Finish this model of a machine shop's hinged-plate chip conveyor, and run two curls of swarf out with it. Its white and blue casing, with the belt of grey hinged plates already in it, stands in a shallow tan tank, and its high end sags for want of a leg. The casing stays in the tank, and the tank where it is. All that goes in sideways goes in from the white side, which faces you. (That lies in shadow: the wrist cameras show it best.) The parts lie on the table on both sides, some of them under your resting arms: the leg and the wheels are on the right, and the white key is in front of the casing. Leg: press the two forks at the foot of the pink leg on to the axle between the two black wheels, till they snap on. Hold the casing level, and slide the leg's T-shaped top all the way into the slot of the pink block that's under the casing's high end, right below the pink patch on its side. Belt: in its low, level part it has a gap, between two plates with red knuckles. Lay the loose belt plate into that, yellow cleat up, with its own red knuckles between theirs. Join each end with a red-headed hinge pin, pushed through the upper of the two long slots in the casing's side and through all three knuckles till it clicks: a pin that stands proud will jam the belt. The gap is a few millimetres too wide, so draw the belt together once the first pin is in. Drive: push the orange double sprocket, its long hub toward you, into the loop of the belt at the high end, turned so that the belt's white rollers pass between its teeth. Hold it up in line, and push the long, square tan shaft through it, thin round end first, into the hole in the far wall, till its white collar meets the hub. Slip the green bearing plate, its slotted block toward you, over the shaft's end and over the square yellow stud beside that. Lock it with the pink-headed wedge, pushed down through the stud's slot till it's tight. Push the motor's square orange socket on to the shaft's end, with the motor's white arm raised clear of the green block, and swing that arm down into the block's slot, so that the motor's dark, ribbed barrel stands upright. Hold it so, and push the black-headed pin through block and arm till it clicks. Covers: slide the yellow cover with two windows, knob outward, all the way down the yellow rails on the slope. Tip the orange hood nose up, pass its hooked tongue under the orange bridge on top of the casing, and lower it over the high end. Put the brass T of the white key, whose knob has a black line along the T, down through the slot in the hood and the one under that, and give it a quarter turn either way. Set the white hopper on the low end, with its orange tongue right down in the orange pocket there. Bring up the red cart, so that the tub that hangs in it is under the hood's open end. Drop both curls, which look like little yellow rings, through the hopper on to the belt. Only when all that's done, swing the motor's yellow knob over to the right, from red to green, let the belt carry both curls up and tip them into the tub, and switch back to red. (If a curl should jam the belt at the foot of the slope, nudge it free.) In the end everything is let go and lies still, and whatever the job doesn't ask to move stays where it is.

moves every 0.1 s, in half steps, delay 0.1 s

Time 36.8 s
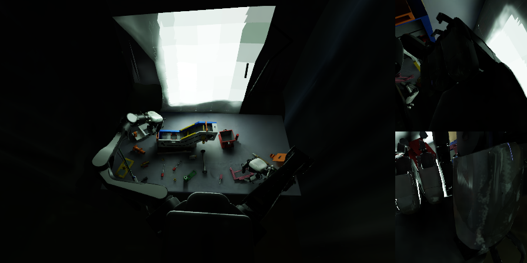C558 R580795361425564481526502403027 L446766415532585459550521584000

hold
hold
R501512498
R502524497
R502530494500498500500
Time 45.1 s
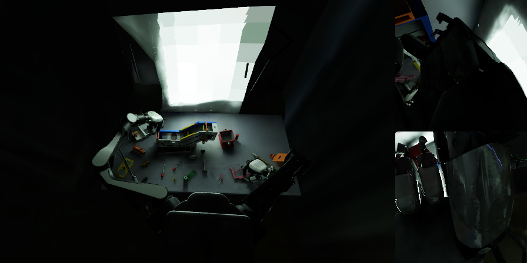C558 R580799360424562479530504405015 L446766415532585459550521584000

R498470510499504494517
R494444513499502494511
R495420518502500497507
R500442517504500498506
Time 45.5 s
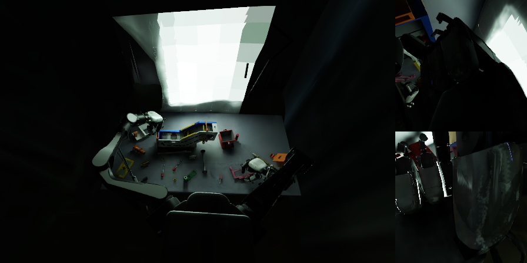C558 R579793362426564480528502404027 L446766415532585459550521584000

R506472512504500498505
R504494505501500498505
hold
hold
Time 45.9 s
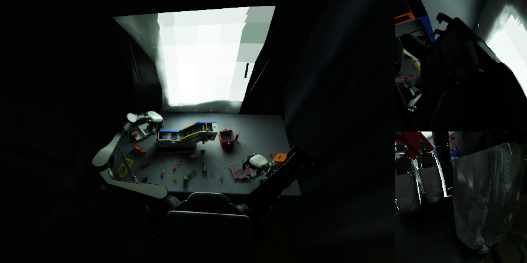C558 R580789363426565480528503404028 L446766415532585459550521584000

hold
hold
R502524497
R503544495
R503544492
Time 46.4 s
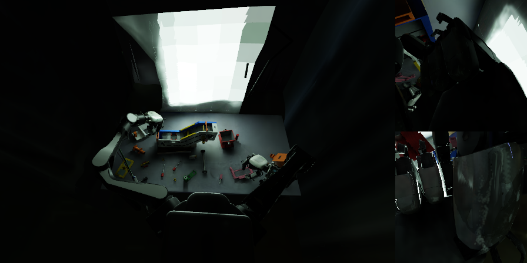C558 R580792363426565481528503404028 L446766415532585459550521584000

R503540492
R503536495
R504532498
R502528497
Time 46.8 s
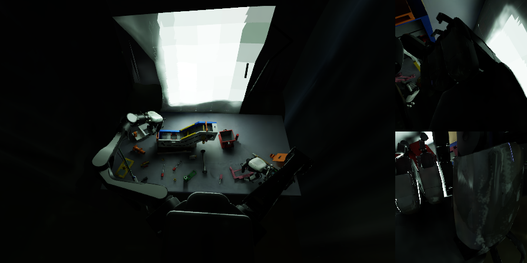C558 R580798362426564480528503404028 L446766415532585459550521584000

R502522497
R504520498
R504518498
R505524496
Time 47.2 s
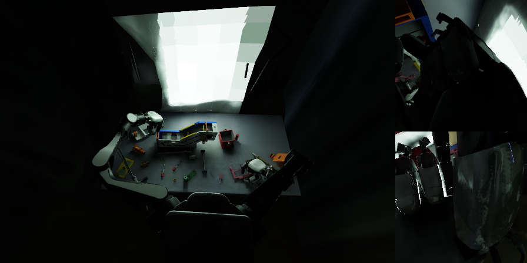C558 R580800362425563480528503404028 L446766415532585459550521584000

R505532496
R505532496
R505532496499502494470
R505532496497502493470
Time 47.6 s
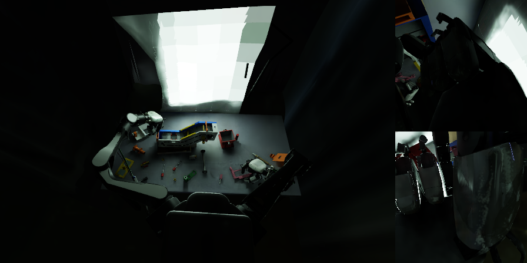C558 R580799361424561479529504405019 L446766415532585459550521584000

R507536497500502490484
R505532496499502492500
R505532496499502492500
R504532498499502492500
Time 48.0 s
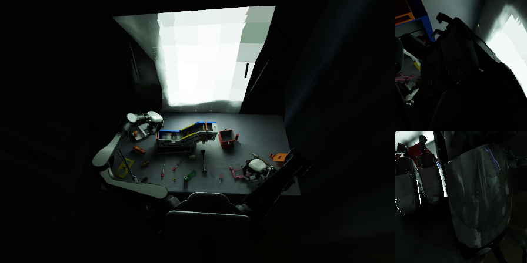C558 R580799361424561479530504405000 L446766415532585459550521584000

R505532496499502492500
R505532496499502492500
R505532496499502492500
R505532496499502492500
R505532496499502492500
R505532496499502492500
R505532496499502492500
R505532496499502492500
R505532496499502492500
R505532496499502492500
R505532496499502492500
R505532496499502492500
R505532496499502492500
R505532496499502492534
R505532496499502492534
R502502501499502492527
R498472506499502492517
R498444510499502494511
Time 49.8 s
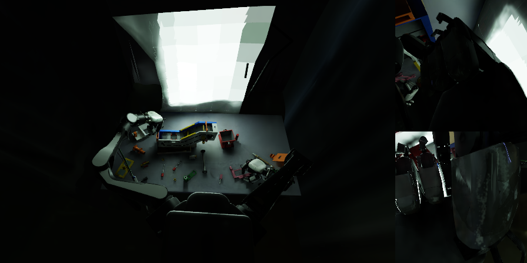C558 R580800361426564479529502404024 L446766415532585459550521584000

R497420518503502500507
R501444516504500498506
R503474509502500497505
R502494504501500498505
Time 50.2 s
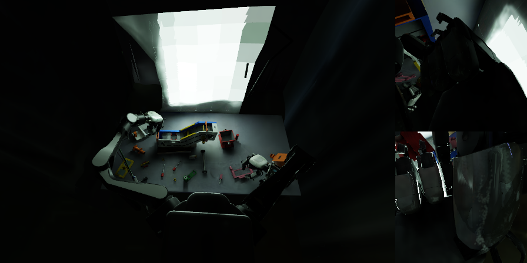C558 R580789364426565480528503404027 L446766415532585459550521584000

R501500498500500500505
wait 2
R503526500
R504546498
R503546495
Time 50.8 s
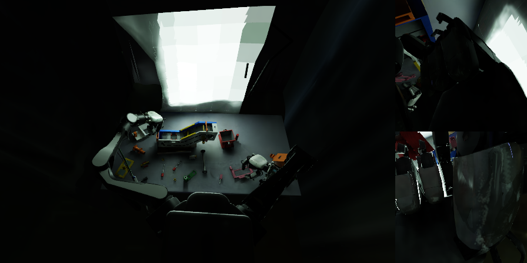C558 R580792363426564480529504404028 L446766415532585459550521584000

R502540494
R503536495
R504534498
R502528497
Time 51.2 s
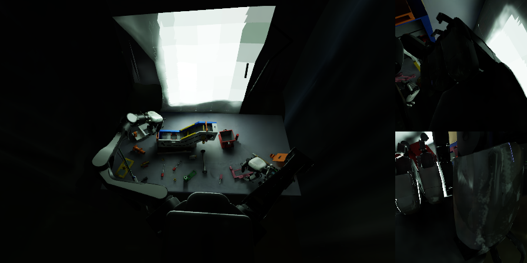C558 R580799363426564480529503404028 L446766415532585459550521584000

R501524498
R502520497
R502524497
R502530497
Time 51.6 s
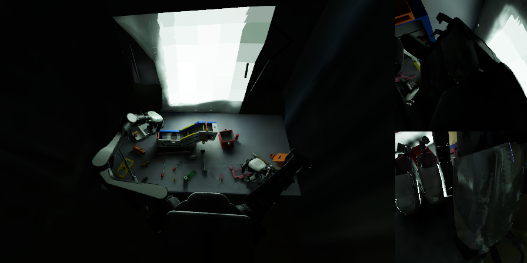C558 R580800362425562479529504404028 L446766415532585459550521584000

R503536495
R503538495499502494500
R502538497497502493470
R502538497499502492470
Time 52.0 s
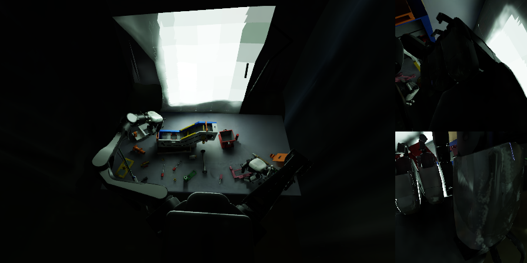C558 R580799362424561478530504405020 L446766415532585459550521584000

R505544496498504489483
R502536497499504492500
R505542496499506487500
R502536497500504490500
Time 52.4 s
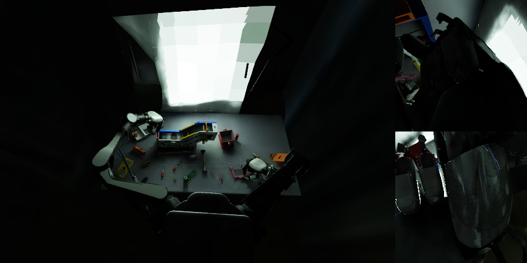C558 R580799362424561478531505405000 L446766415532585459550521584000

R502536497499504492500
R504536498499504492500
R504534498499504492500
R502536497499504492500
R504536498499504492500
R504536498499504492500
R502534497499504492500
R504536498499504492500
R504536498499504492500
R504534498499504492500
R502536497499504492500
R504536498499504492500
R504536498499504492500
R502536497499504492500
R502536497499504492534
R504534498497504493534
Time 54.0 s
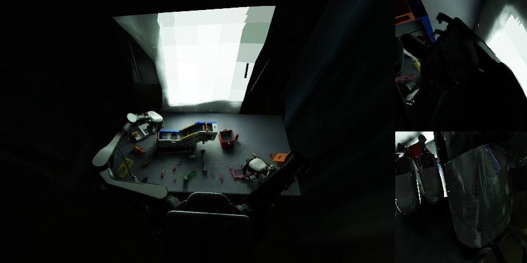C558 R580799362424561478531505405004 L446766415532585459550521584000

R502506501497504493528
R498476506499504492517
R496448509497504493511
R494422515501502498507
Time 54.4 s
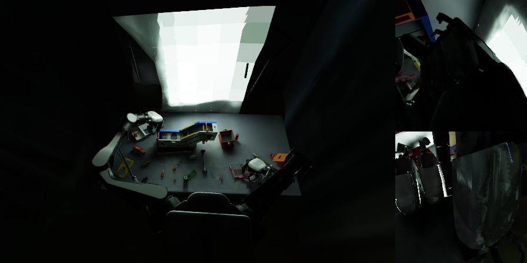C558 R580797362426564479529501404026 L446766415532585459550521584000

R500444517504500498506
R503472509502500497505
R503494502501500498505
hold
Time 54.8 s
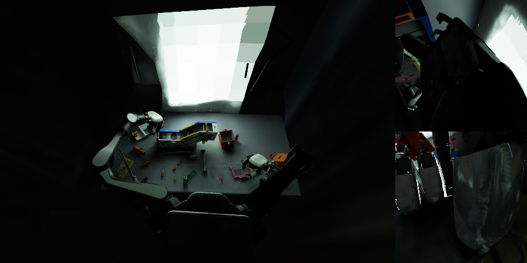C558 R580790364427565480529503404027 L446766415532585459550521584000

hold
hold
R506522499501498488500
R510540500500496478500
R506532499499498484500
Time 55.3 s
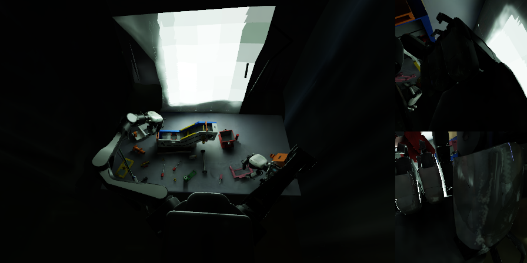C558 R582793364433571480530501405028 L446766415532585459550521584000

R500526497500498490500
R502526497501498491500
R501528496500498493500
R502524497499500494500
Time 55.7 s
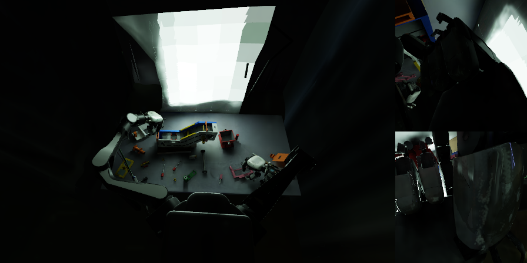C558 R582798363438575478532500405028 L446766415532585459550521584000

R501518498
R503516500
R503516500
R503518500501500498500
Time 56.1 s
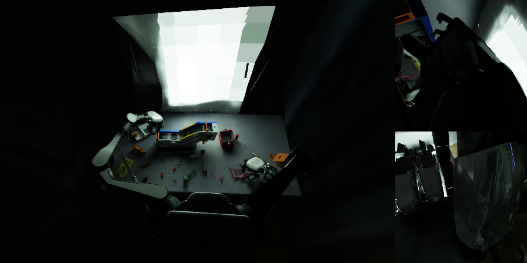C558 R582801363439576478532499405028 L446766415532585459550521584000

R503516500
R501510498500500500470
R501506498498500499470
R503506500498500499484
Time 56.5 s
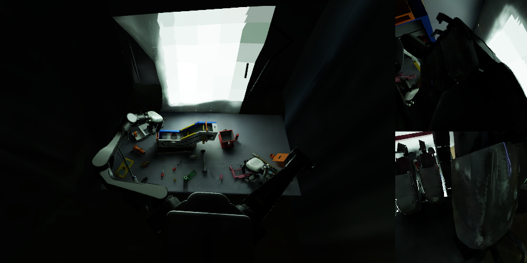C558 R582803363439576478532499405016 L446766415532585459550521584000

R502506501498500499488
R503506500500500497488
R503504500500500497488
R503504500
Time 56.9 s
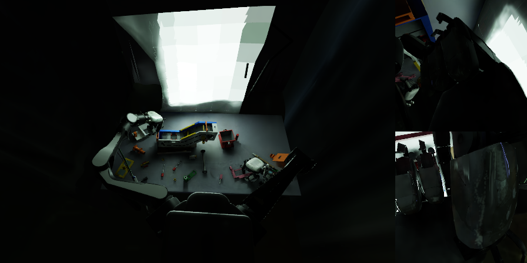C558 R582803363439576478533499406016 L446766415532585459550521584000

R503504500
R503504500
R503504500
R501504498
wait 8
R501474498 L500510500
R503444500 L501520498
R503442502 L501518498
R495428514497504508490 L501518498
R485422514486510512490 L500522500
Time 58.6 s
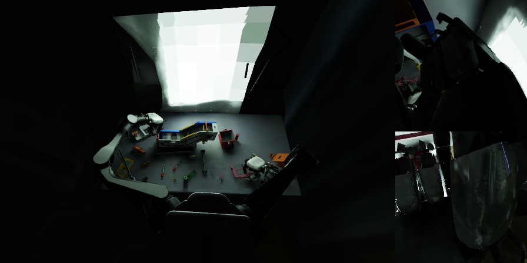C558 R582796362439575476530494405016 L447770414532586459551521583000

R481432521481514516490 L498522499
R479446530479516517490 L498520499
R477460530477516518490 L494516501
R475466529477516518490 L492516501498498499500
